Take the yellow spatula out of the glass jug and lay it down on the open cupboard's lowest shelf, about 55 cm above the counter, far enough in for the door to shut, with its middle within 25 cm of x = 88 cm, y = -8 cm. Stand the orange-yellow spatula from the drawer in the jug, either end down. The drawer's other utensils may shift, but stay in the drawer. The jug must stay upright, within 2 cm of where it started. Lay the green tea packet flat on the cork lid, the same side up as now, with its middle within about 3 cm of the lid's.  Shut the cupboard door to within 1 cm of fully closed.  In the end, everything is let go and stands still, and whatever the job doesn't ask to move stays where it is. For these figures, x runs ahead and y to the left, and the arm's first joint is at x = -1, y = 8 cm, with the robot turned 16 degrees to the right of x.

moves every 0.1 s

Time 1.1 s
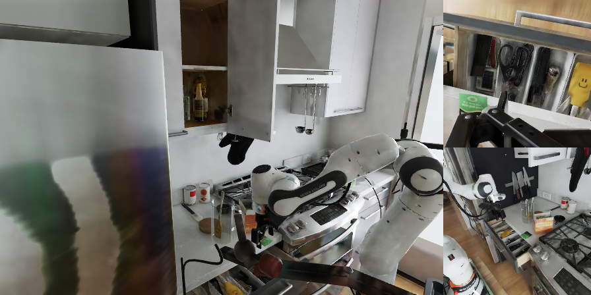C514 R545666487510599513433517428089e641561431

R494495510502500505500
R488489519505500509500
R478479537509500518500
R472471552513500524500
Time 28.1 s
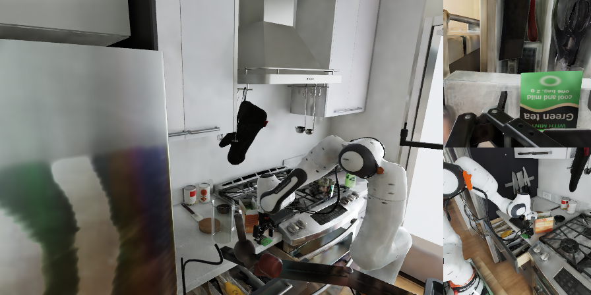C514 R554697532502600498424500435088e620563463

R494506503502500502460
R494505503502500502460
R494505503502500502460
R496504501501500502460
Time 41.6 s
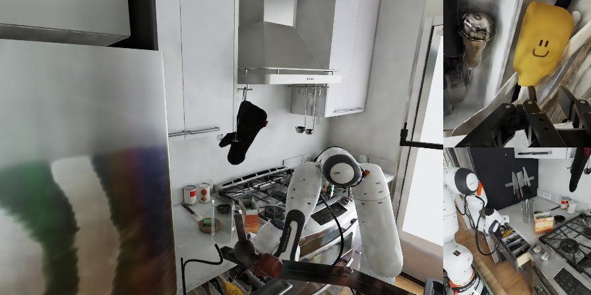C514 R510711487450585515440478424032e598571461

R502499501
R502499501
R502499501
R502499501
R502499501
R502499501
R502499501
R502499501
R502499501
R502499500
R502499500
R502499499
R501499499
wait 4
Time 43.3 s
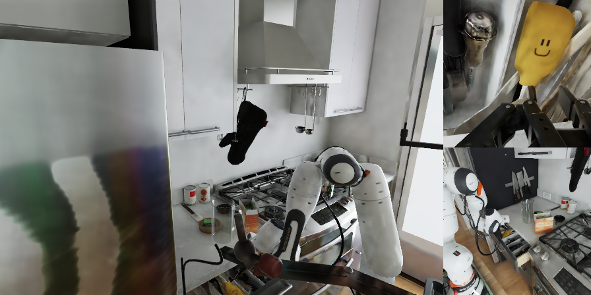C514 R511711487450585515439478424032e598571461

hold
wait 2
R496504506501504500500
R491509512503508501500
R485514518506513501500
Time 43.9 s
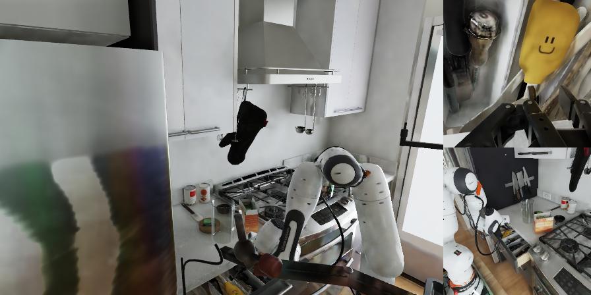C514 R511711489450585519436478426032e597572459

R478520521507515502500
R474526520507513501500
R473531520506511501500
R477531520505507500500
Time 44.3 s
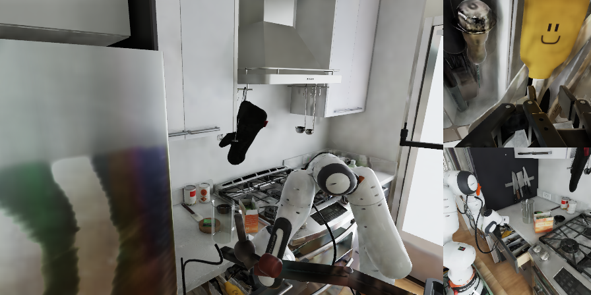C514 R506714493452583528427480434032e589576455

R481530518504504500500
R485526515503502500500
R488523511
R491517508
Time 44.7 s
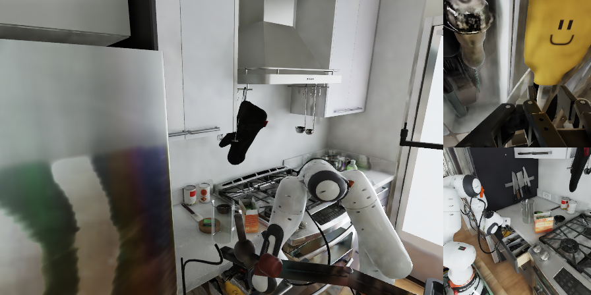C514 R504720496453582531426482435032e583582455

R492513506
R493510505
R494508504
R494508503501501500469
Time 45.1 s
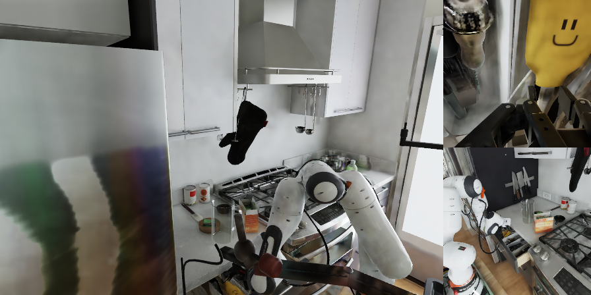C514 R503721496453582532426482435030e581583456

R495508503501501500469
R495508503501501500472
R497506502501501500482
R499505501500500500488
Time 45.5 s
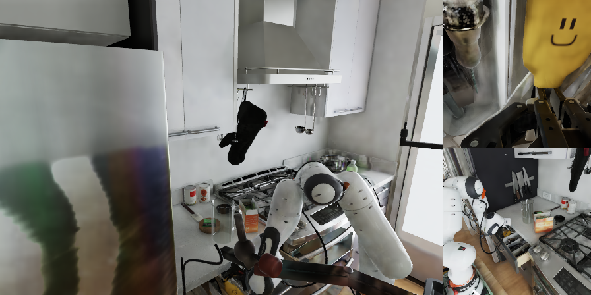C514 R501722497452581533426482436013e580584456

R501505500500500499488
R502505499500500499488e498502497
R502505499
R502505499
R502505499
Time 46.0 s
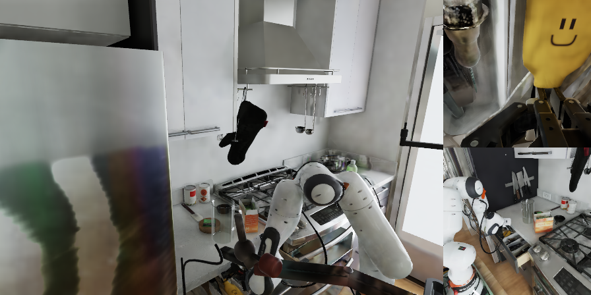C514 R501722497452581533426482436013e580584455

R502505499
R502505499
R502505499
R502505499
R502505499
R502505499
R502505499
R502505499
R502505499
R506496494497499496490
R511488488494499494490
R515479483491498491490
R519470478488497489490
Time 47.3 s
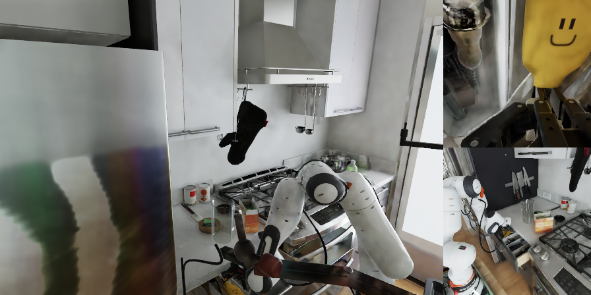C514 R502721497456584530425483436013e582582453

R518465477486496489490
R518462477485496489490
R518464478485496489490
R518466480486497489490
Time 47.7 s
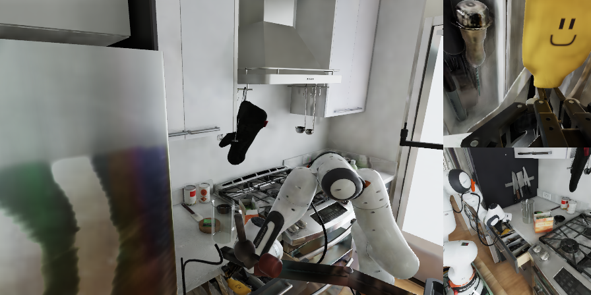C514 R505714493465592519425485435013e592574447

R524466471487497488490
R532467462488498487490
R538462455490499487490
R543457451490500487490
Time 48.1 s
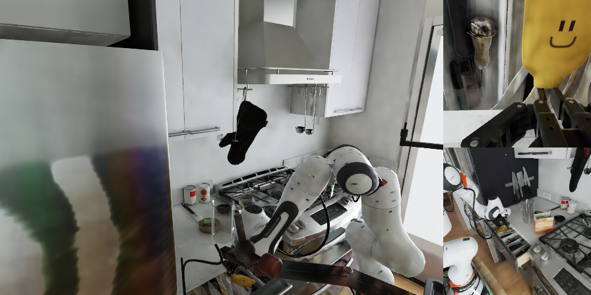C514 R509704487477596513426491433013e603567445

R543448452490501488490
R541438455490501490490
R535432464490502493490
R530428472492502495490
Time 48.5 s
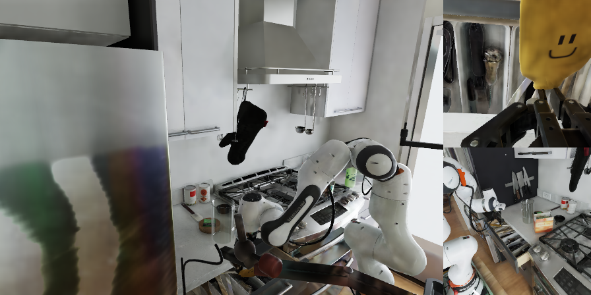C514 R517690476488599507425496434013e622562455

R526434476492503497490
R524441480492504498490
R532452474488507496490
R541460467485509494490
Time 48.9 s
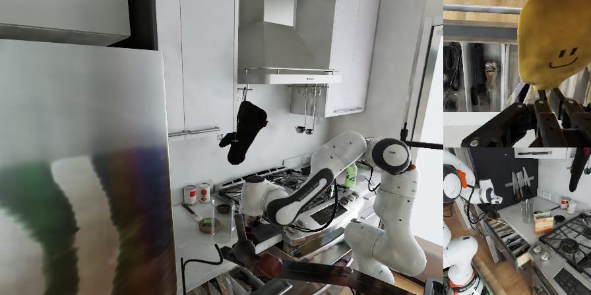C514 R522674469491600498423492436013e637561463

R545464466482512493490
R544463467480514493490
R539458478480517495490
R534452489481519496490
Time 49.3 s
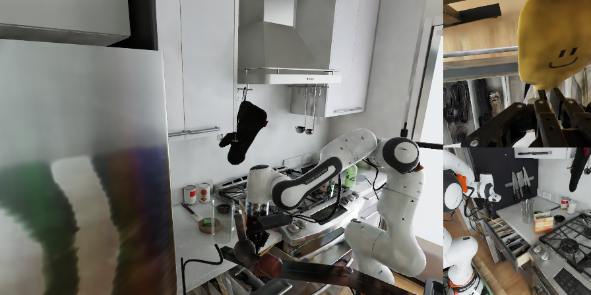C514 R530664462494598482415486449013e648563468

R524440506482522498490
R516429519483525498490
R508423531485527499490
R503422538486528499490
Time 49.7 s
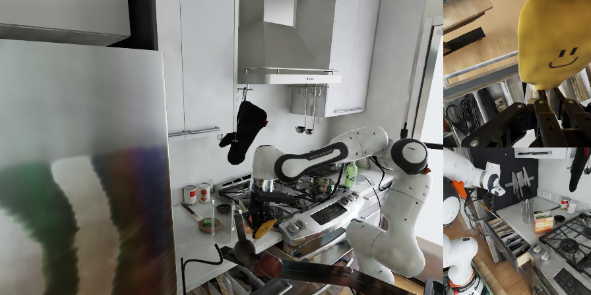C514 R531644469486594469406478473013e657566470

R498425542486529498490
R495429545486529498490
R490434548485529497490
R487437552485530496490
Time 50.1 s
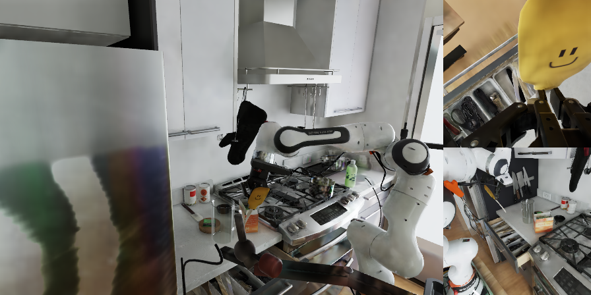C514 R527621483473588462404472505013e658566469

R483444556484531495490
R479449559484531494490
R476460563484531493490
R473469565483532493490
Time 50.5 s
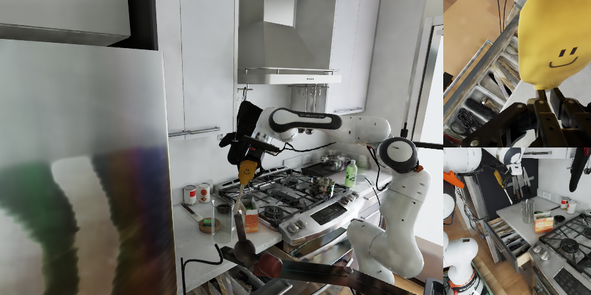C514 R520605502459581458411475538013e649563468

R470481567483532492490
R469489567483532492490
R470496565485530492490
R470501562487529492490
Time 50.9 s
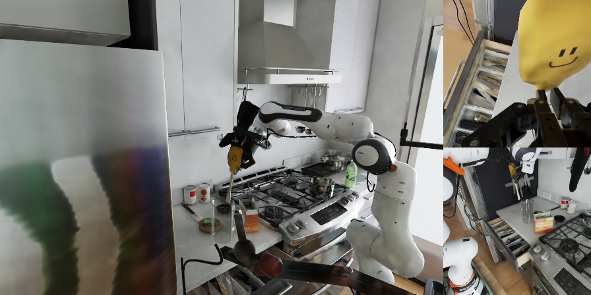C514 R511600522446573457428486568013e628562464

R474505553491525491490
R478511546492521490490
R485512534493516491490
R492508526493512492490
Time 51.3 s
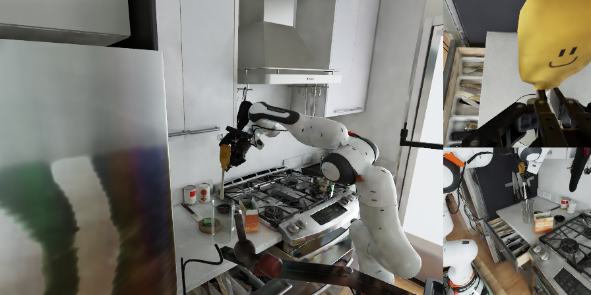C514 R502603536441573465442493581013e607567460

R499502513494508494490
R504496505494505496490
R506492498494503497490
R507491495494502498490
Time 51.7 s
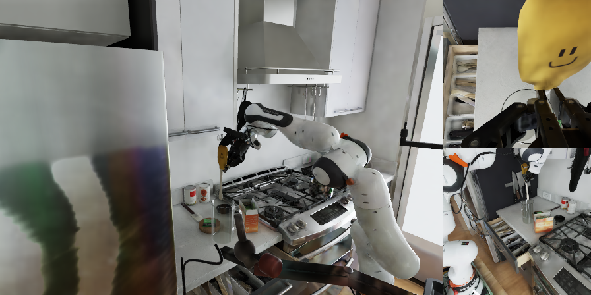C514 R501605539442575467445494583013e602569461

R508492495494502498490
R507493494494502499490
R506495495495501499490
R504496496497501500490
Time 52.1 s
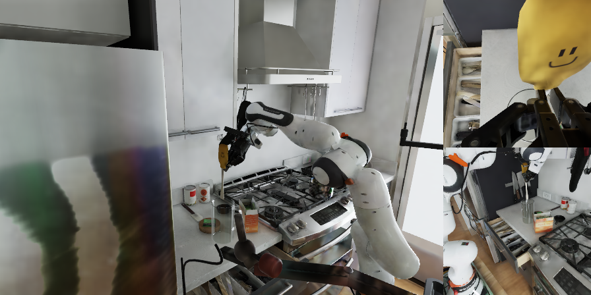C514 R502603539443574465446498584013e602569462

R502497497
R501497497
R501498497
R501499498
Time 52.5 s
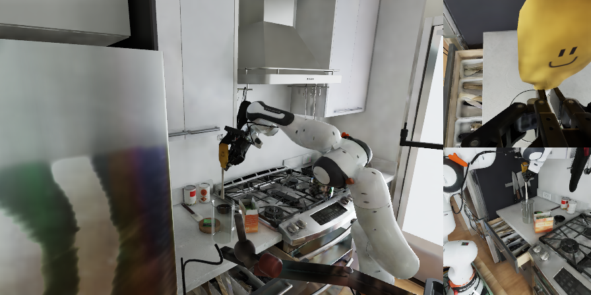C514 R502602538442574465447499585013e603569462

hold
R501502499
R501503499
R501503499
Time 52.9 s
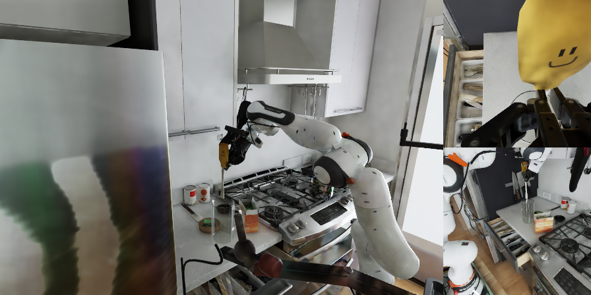C514 R502602538442573464447499585013e603569462

R501503499
R501502500
R501502501
R501501502
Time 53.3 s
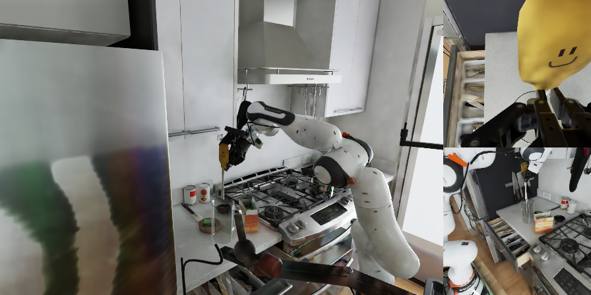C514 R503603537442573464446500584013e603569462

R500500503
R500500503
R499500503
R499501502
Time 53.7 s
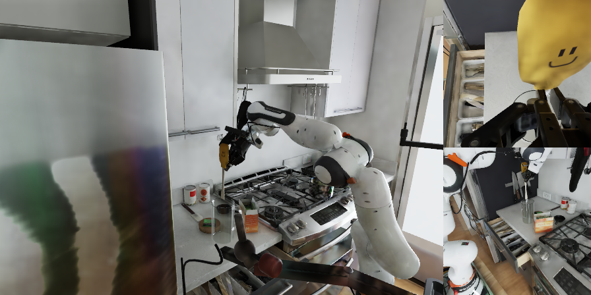C514 R503603538442573464447500585013e603569462

hold
hold
hold
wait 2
R498511500
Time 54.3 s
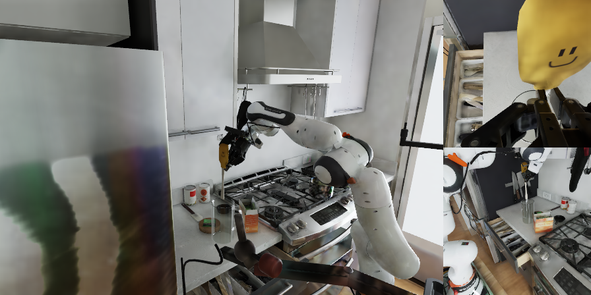C514 R503603538442573465447499585013e603569462

R496521499
R492542498499499501490
R489558496
R487570495498499502490
